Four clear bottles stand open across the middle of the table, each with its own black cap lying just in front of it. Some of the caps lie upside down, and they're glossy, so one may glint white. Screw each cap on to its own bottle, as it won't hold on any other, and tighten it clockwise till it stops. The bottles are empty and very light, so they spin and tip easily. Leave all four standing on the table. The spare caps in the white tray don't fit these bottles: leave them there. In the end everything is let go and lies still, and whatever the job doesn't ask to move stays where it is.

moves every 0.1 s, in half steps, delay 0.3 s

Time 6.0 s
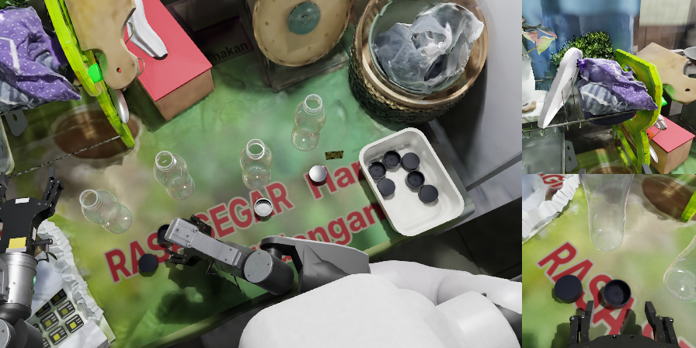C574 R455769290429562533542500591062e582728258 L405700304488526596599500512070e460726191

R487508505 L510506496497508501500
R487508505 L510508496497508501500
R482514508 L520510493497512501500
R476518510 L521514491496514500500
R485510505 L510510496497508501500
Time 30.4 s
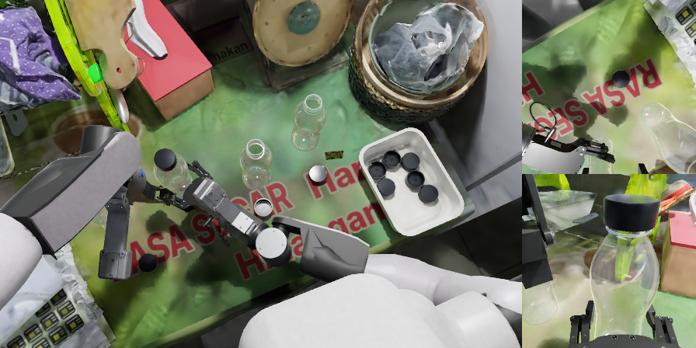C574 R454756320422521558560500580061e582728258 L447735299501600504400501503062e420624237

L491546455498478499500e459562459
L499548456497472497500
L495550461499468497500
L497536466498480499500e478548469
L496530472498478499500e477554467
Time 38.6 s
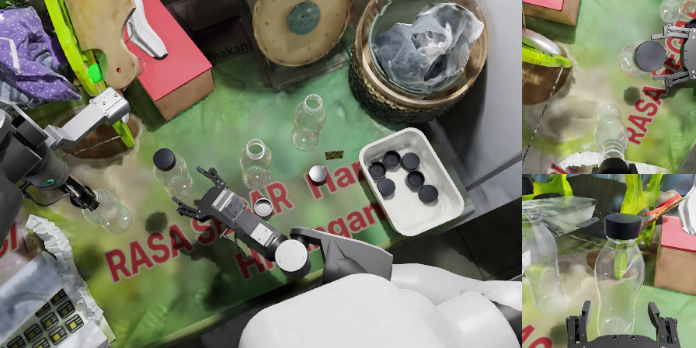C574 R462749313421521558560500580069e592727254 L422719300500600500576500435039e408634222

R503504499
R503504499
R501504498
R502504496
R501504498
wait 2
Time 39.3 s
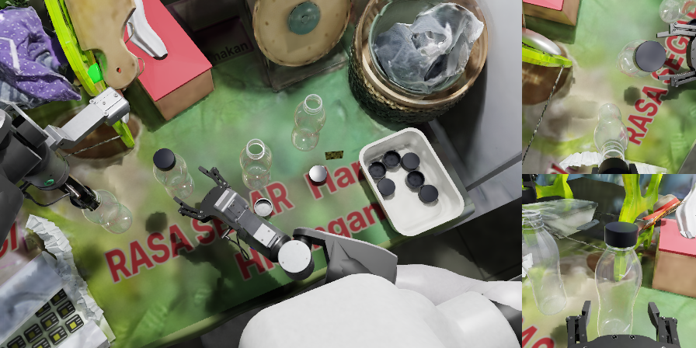C574 R464747313422521558560500580069e594727254 L422719300500600500576500435039e408634222

R495518450500486496500e513496501
R488552356499464487500e535490499
R492562332497460486500e539488499
R500536405497478492500e522492500
R502506479
R500496500
hold
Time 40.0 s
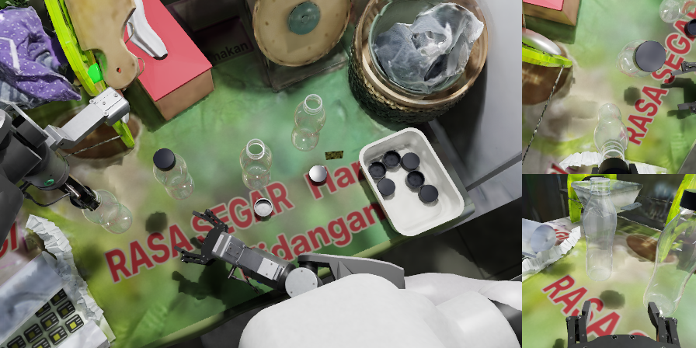C574 R462756289413528541542497591069e599725253 L422719300500600500576500435039e408634222

hold
R480498507499498502500e484504508
R437498521500492504500e448512532
R387488538501486509500e405516558
R361470548502484512500e381508572
R366456546502484512500e387496570
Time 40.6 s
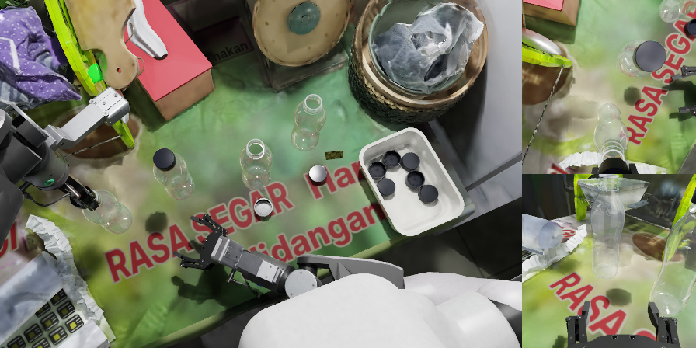C574 R459757289412528539540498592069e596725255 L422719300500600500576500435039e408634222

R407462531503488508500e421492550
R459478515503496503500e465494522
R490496502
hold
hold
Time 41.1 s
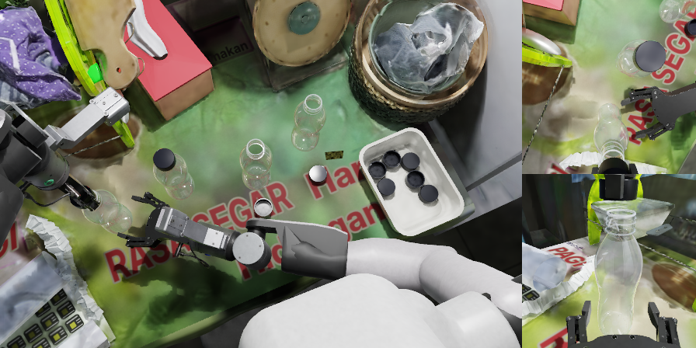C574 R433750297406521528529500596069e575726268 L422719300500600500576500435039e408634222

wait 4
R490504504 L501502503
R480510507 L503502503
R474510506 L505504504
R476508505 L504504506
R478508506 L501504503e508484508
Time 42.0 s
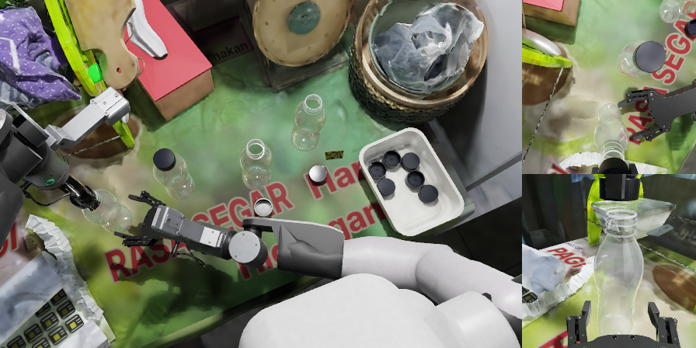C574 R431751298406521528529500596069e572726269 L422720300499600500576501435039e409633222

R480508507 Le507482505
R480508507e478492517 L493500501
R481506505e481490520 L497502501
R482504506 L499504502
R485504505
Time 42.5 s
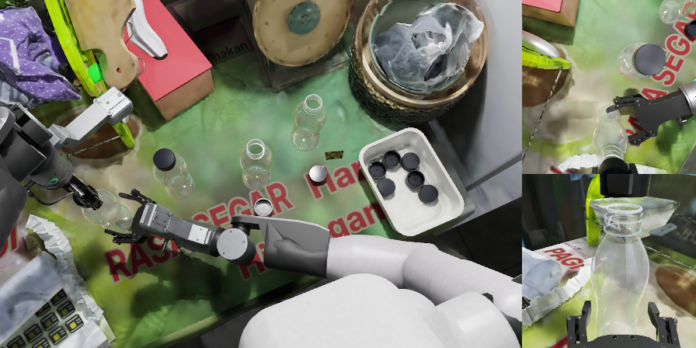C574 R425754299406521528529501596069e566725270 L423720300500600500576500435039e410632224

R488504504
R491504501 L500502500
R491502501 L500504500
R490502502e489492515 L500506500
R493500501502500501460e494492519 L500504500
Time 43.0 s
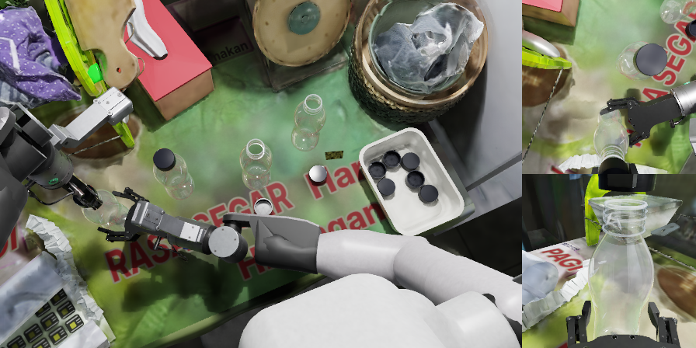C574 R422755301406521528529500596069e562724272 L423721300499600500576501435039e410632224

R497498501503498499460 L500504500
R502500501501498498460 L499506502501500498508
R501500503500500500460 L500508500e503494503
R500500500500500500460 L500508500e503494503
L498506499
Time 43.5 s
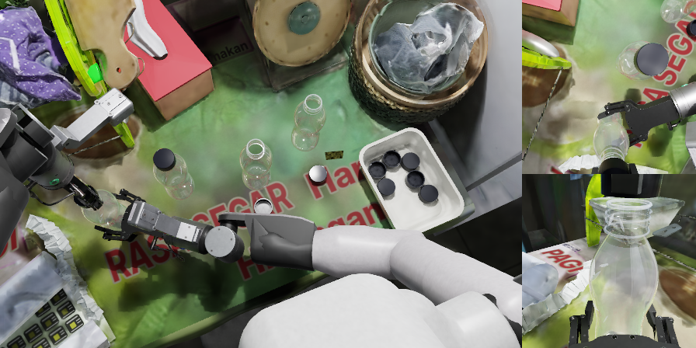C574 R420756301406521528528500596063e560723274 L423722300499600500576501435039e409632224

L501506498
Re500494515 L501508498
Re499492517 L500508500
L501508498
L500506500
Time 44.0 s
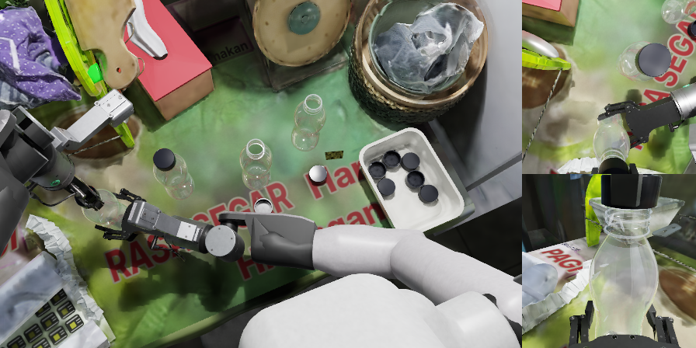C574 R420756301406521528528501596062e560722275 L423723301500600501576500435039e410632224

L500506500
L500506500
L502506501
L502504501
Re498494514 L501504498500524500500
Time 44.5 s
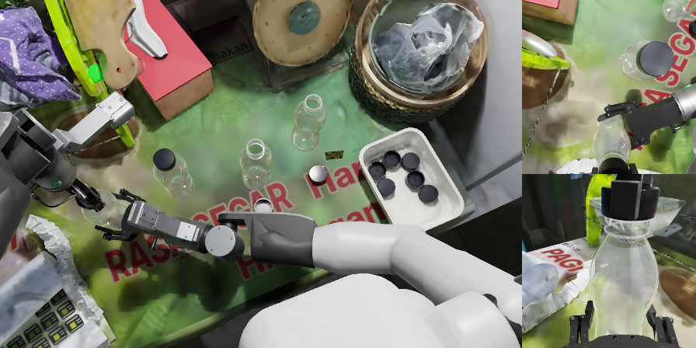C574 R420756301406521527528500596062e560722276 L422725300500600500576500435039e410633225

Re498492514 L501504498500546500500
L500504496497552501500
L500504496497554501500
L499504497500554500500e492514492
L500506496500552500500e489522491
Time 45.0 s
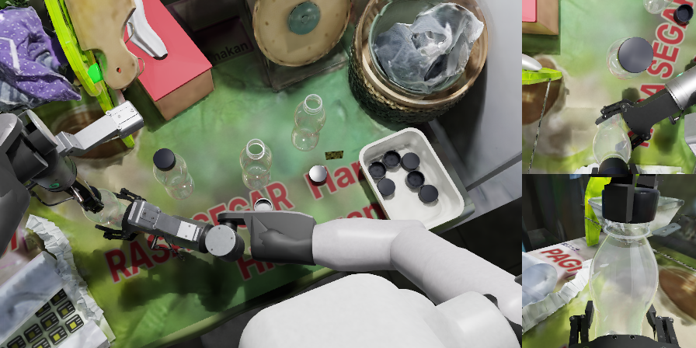C574 R420756301406521528528500596062e560721278 L423726301500600501560500420039e410631225

L502506496501528498500
L499504497500506500500
L499504497
L499504497
L499504497
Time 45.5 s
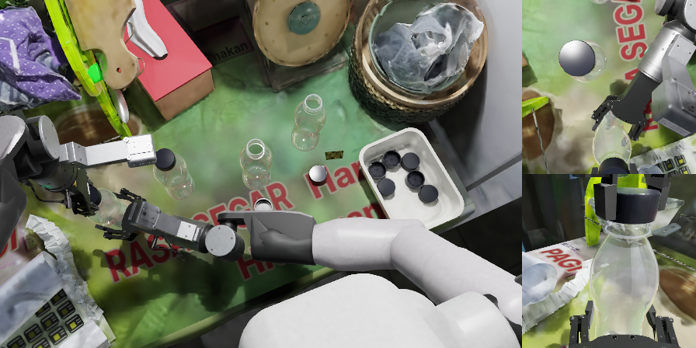C574 R420756301406521528528500596062e560721278 L423726300500600501525501403039e410632224

L499504497
L499504497
L499504497
L499504497
L499504497
L499504497
L499504497
L499504497
L499506497498532499500
L499506497500566500500
L500506496499572502500
L498506495499572502500
L497506497498574499500e495516502
L498504499498572499500e495518502
L499502502501570498500
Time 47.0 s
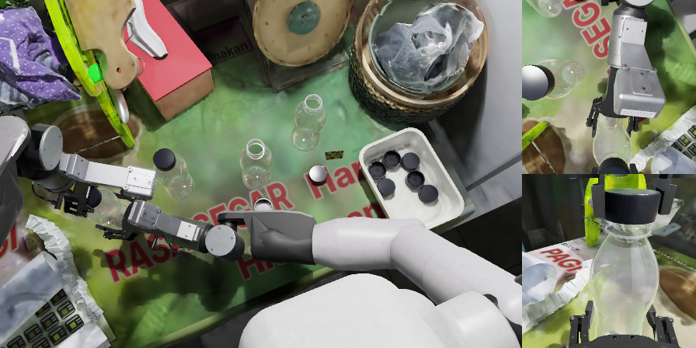C574 R420756301406521528528500596062e560721278 L423726300500600501480501402039e410632224

L499500502501572498500
L499500502501572498500
L499500502502572501500
L499500502502562501500
L501500503501554498500
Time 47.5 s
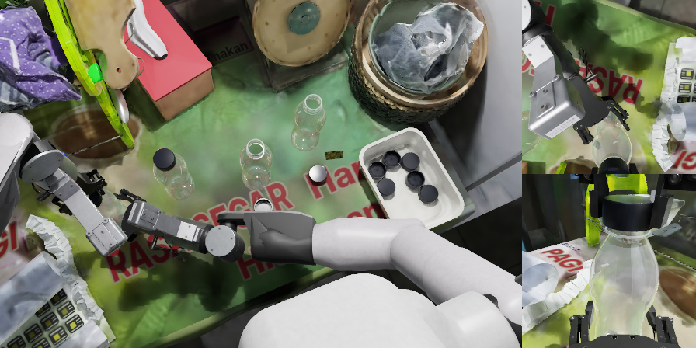C574 R420756301406521527528500596062e560721278 L423727299500600500421500439039e409635225

L501500503499544497500
L503500503501536498500
L503500503501536498500
L499498497499540502500e534432523
L499498497499542502500e522460516
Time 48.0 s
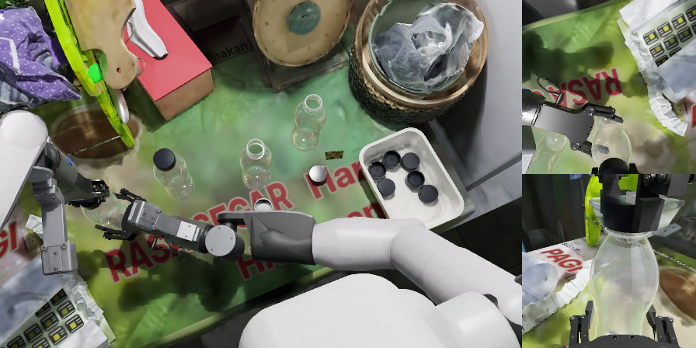C574 R420756301406521528529500596062e560721278 L422727299500600500401500487039e409638227

L499500497500542500500
L501500498500538500500
L504500502500536500500
L503502503501536498500
L503502503501538498500
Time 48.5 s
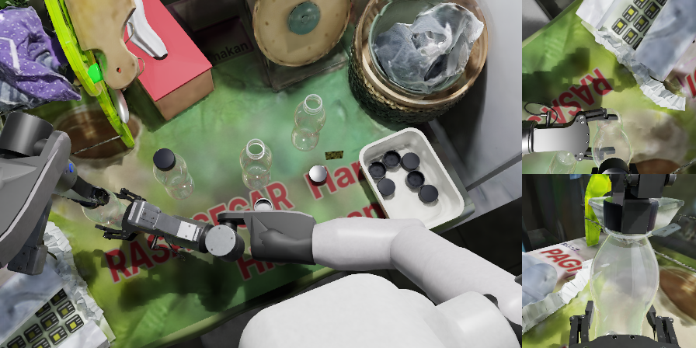C574 R420756301406521528528500596062e560721278 L422727299499600500403499523039e413629230

L502500501500544500500
L502500501500548500500
L501502498500558500500e500500500
L499502497499568502500e493508495
L502502501500572500500
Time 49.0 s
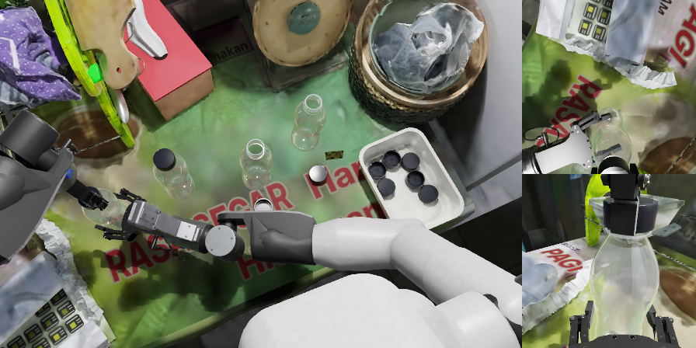C574 R420756301406521528528500596062e560721278 L422728300500600500417500556040e415627231

L504502502501574498500
L501500498500542500531
L499498497499508502531
L500462500500500500521e497496486
L500430500500500500505e500482478
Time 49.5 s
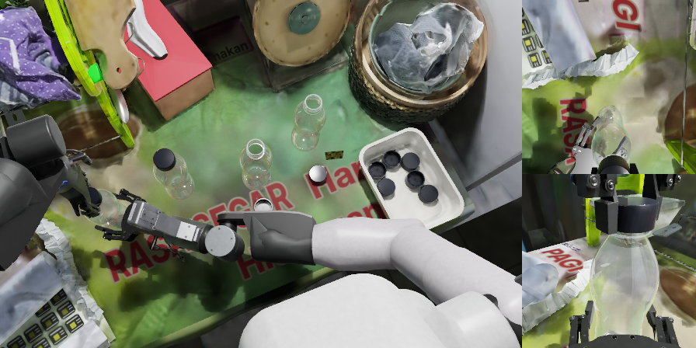C574 R420756301406521527528500596062e560721278 L422728300500600500464500593045e415625231

L500448506
L498482506
hold
hold
R502500501500500500514
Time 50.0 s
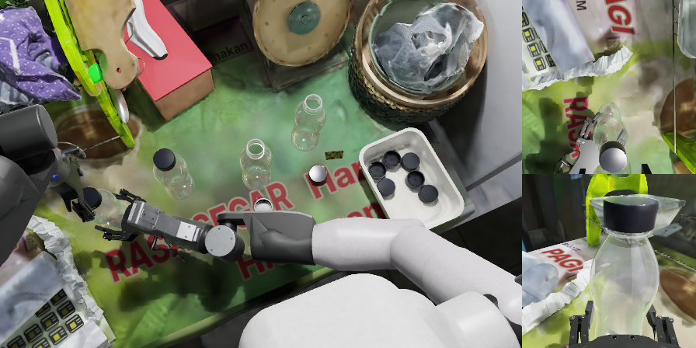C574 R420756301406521527528500596062e560721278 L422719300500600500466500594070e416623229

R504500500500500500509
R515498495500500500507
R525496493
R528498490
R525498491
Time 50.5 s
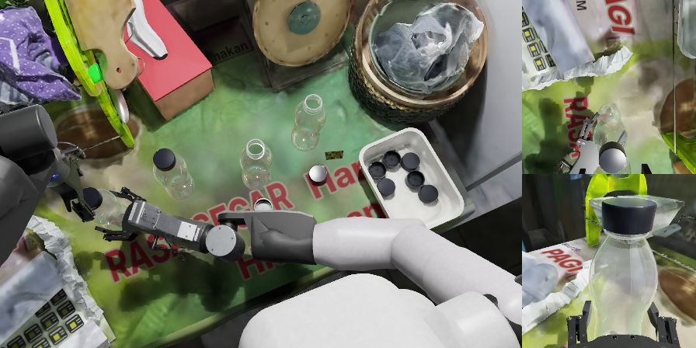C574 R421755301406521528528500596069e561721279 L422719300500600500466500594070e415623228

R524500490
R523500492
R521500491
R518500492
R511502494e509496510
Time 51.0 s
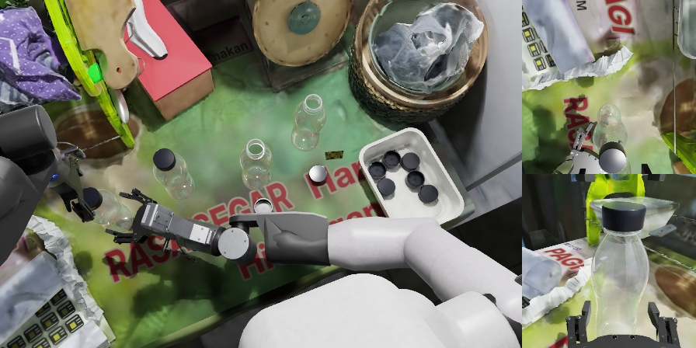C574 R427754299406520528528500596070e567722279 L422719300500600500466500594070e415623228

R509492495e508494512
R508476497
R510472498
R512474498
R511474500
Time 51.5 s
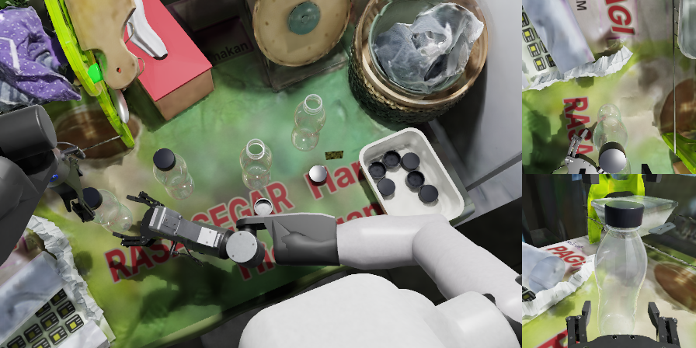C574 R430752298406521527528500596070e571721281 L422719300500600500466500594070e415623228

R506484500
R502494501
hold
hold
R510502496e511504494
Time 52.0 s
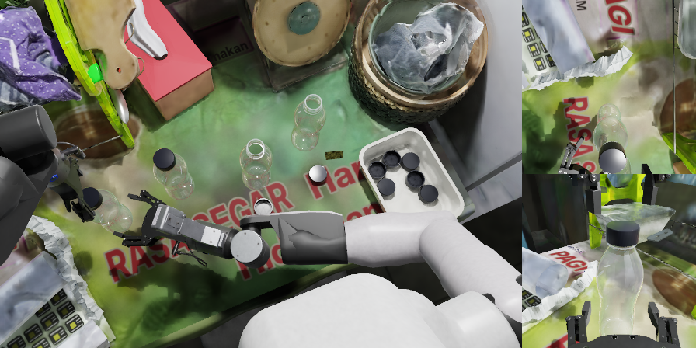C574 R432747297406521527528500596070e575721281 L422719300500600500466500594070e415623228

R536504480497494501500e542510478
R571508458493488501500e580514458
R604508448491486501500e611510440
R623502438496482498500e627498429
R628498432500482494500e629482428
R619496432501482492500e616470435
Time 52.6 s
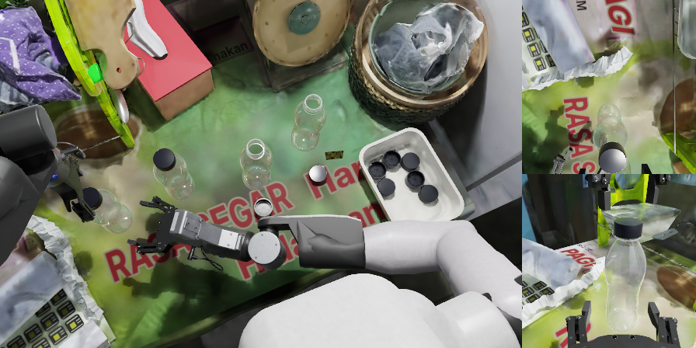C574 R442746292404520521522502598070e585722276 L422719300500600500466500594070e415623228

R594492440503482493500e590468451
R559496462502490494500e556476469
R527500483e523488486
R507502494
R501502498
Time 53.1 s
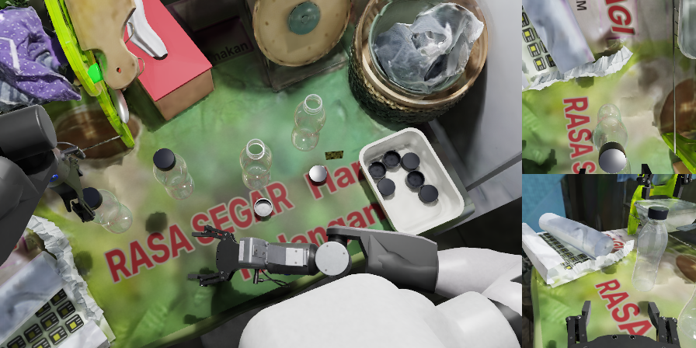C574 R468744276403524505505499600070e611718263 L422719300500600500466500594070e415623228

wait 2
R506504500500496500500e506494507
R526512511500490500500e519480521
R555522534500484500500e537460541
R583522560503482499500e551438556
R608512588509482499500e558418563
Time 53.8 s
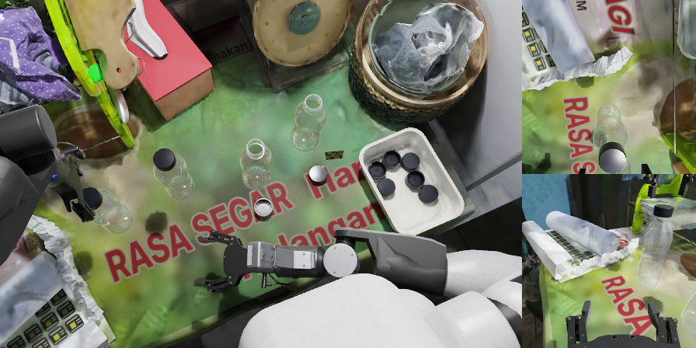C574 R472744274403524502502500600070e616714263 L422719300500600500466500594070e415623228

R626490609514482502500e561400562
R638464627518484503500e558388554
R639440629524486504500e551384543
R633424622530488501500e542386528
R616420602530492501500e532400516
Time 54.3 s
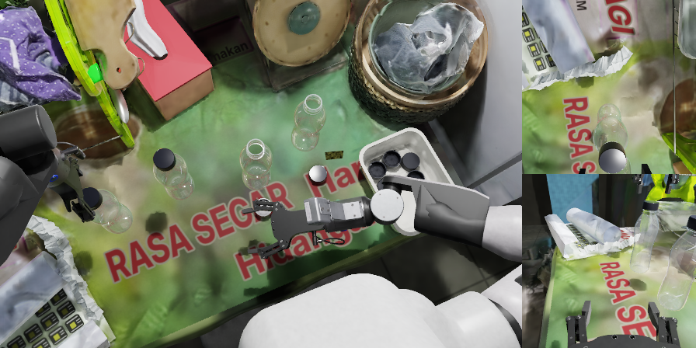C574 R496743291403520485484496599070e628697275 L422719300500600500466500594070e415623228

R589430578525494502500e521422507
R554458546515496500500e512452503
R521482522509500499500e504480502
R505496504
hold
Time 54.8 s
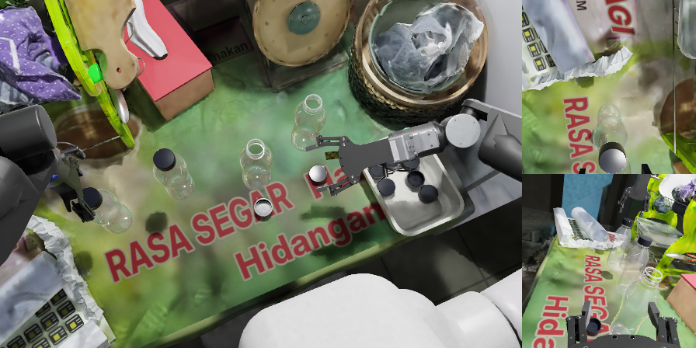C574 R524725315404520479475475593070e637673281 L422719300500600500466500594070e415623228

hold
hold
L521500502501486492491
L539502505503474482491
L547504507505470478494
L547506507503468477500
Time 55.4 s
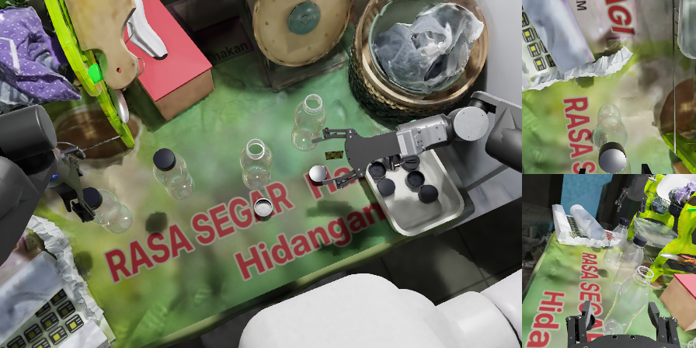C574 R526724317404521480475473593070e638671281 L423719300501600500464500593068e415623228

L548506505502470479500
L546508504502470479500e475546483
L547510502502468479500e474552480
L549512503501468477500
L547512502498470478500
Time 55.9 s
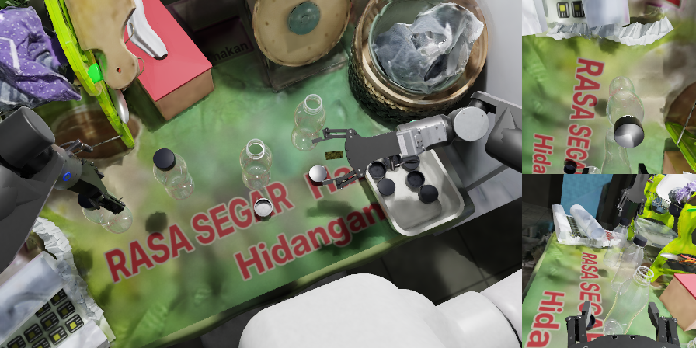C574 R526724317404521480475473593070e638671281 L434720301518598506439506579062e412628226

L545512501498468480500
L544514499497468481500
L542516498498470480500
L542516498498470480500
L540518497495468481500e494516484
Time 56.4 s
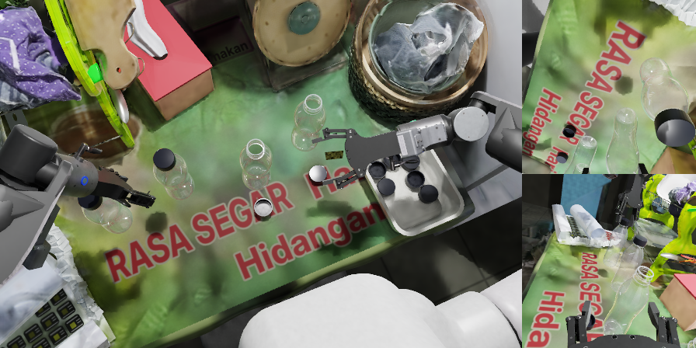C574 R526724317404521480475473593070e638671281 L446722302534593514421520557062e407639221

L541518495495470481500e496510488
L535520495494470482500
L536522496493468480500
L536524496493468480500
L535524493491470479500
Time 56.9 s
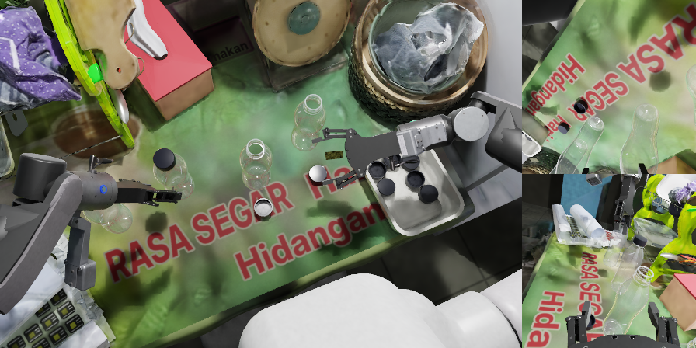C574 R526724317404521480475473593070e638671281 L456726303545586523413537531062e404645217

L534524490491470481500
L534526492491470481500
L534526490491470481500
L532528491489470480500
L532526490489470480500
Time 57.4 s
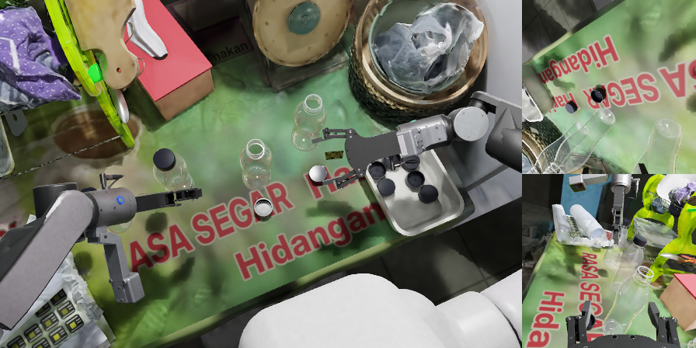C574 R526724317404521480475473593070e638671281 L465731302552579533416555502062e403649213

L530528491489470480500
L531528489487470479500
L529528488487470479500
L531528489487470479500
L529528488487470479500
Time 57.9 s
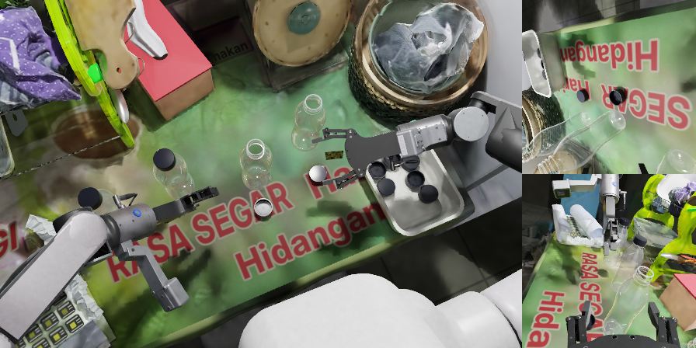C574 R526724317404521480475473593070e638671281 L473736302556572542431568474062e403654211

L529528488487472479500e500530494
L526528489485472479500
L525526491486472477500
L525524491487472479500
L528526490485472479500
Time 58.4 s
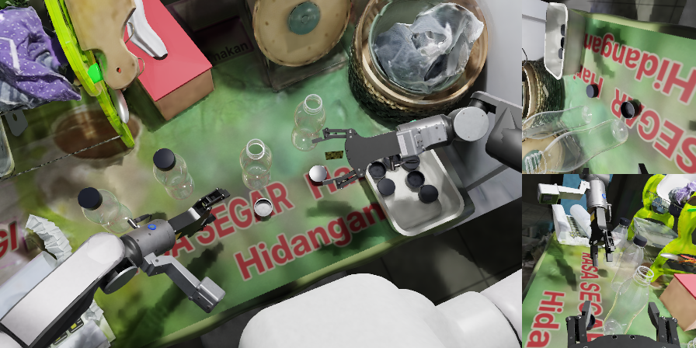C574 R526724317404521480475473593070e638671281 L480743300556566550456575450062e403659210

L528524490485472479500
L525524491485472479500
L525522491485474479500
L524524490485474479500
L523522492487472479500e507538499
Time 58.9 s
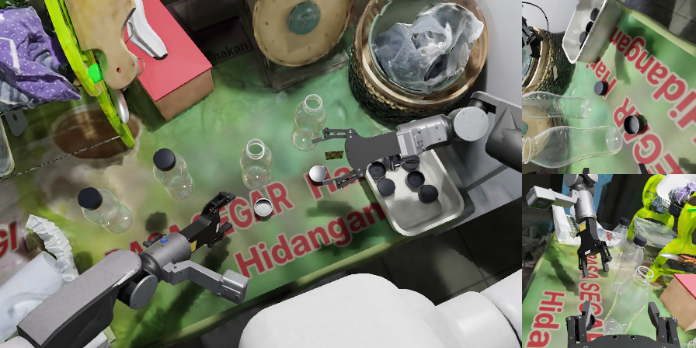C574 R526724317404521480475473593070e638671281 L485749299553562558488573433062e403666210

L523522492485472479500e508538497
L524522490486472477500
L523520492487472479500
L521520491485474479500
L520518493486474477500
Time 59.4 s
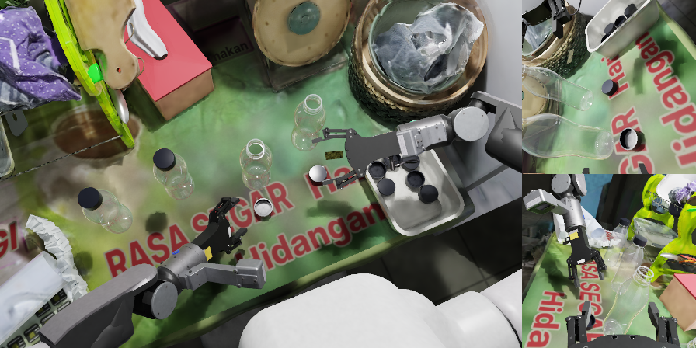C574 R526724317404521480475473593070e638671281 L489754298549559564521563425062e405673211

L517520496485472479500
L518520494485472479500
L517516496488472478500
L515516495487472479500
L515516495487472479500
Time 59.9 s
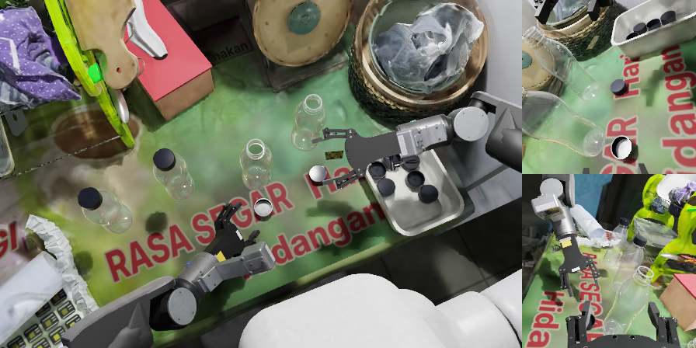C574 R526724317404521480475473593070e638671281 L493758298543559569552546428062e407681211

L515514495488472478500e518538488
L515514495488472478500e519538486
L512514496488472478500
L512512498488472478500
L511510500487470479500
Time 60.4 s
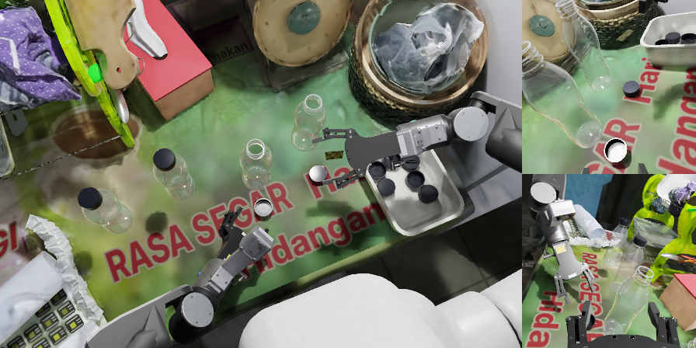C574 R526724317404521480475473593070e638671281 L495762297535559573577526442062e411690210

L512508498489470480500
L513508499490472478500
L510506498493484486500
L506502500498496495500
hold
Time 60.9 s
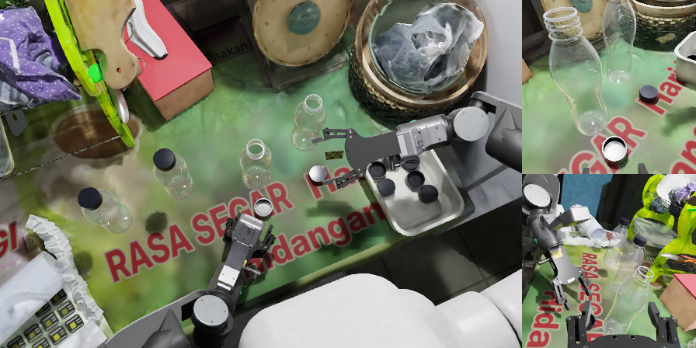C574 R526724317404521480475473593070e638671281 L497765297526561575593505464062e415697209

hold
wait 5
L508516518
L513530538
L513532542
L512528540
